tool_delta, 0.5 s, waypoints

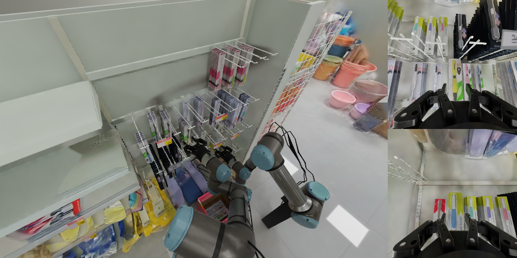R 193 1016 722, -49 17 85, -87 0 -50, 57. L -30 745 577, -58 17 80, -81 0 -59, 57. Camera 1690, 0 74 67, 100 0 0

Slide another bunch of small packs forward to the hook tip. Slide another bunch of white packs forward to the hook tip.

R501500481500500500499 L502502484500500500499
